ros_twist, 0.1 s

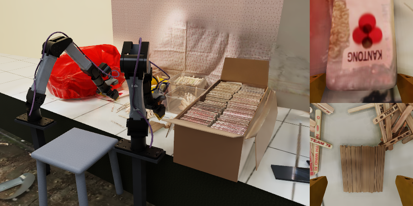R 229 -244 66, 22 -13 -97, -20 -98 8, 93. L 461 165 13, 54 -12 -83, -22 -98 0, 93. Camera -809 -776 614, 83 41 -38, 45 -90 0

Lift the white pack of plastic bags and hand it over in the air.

right_twist: {linear: {x: 0.004, y: 0.001, z: 0.001}, angular: {x: 0.00, y: 0.00, z: 0.00}}
right_gripper: {position: 0.093}
left_twist: {linear: {x: 0.000, y: 0.000, z: 0.000}, angular: {x: 0.00, y: 0.00, z: 0.00}}
left_gripper: {position: 0.093}
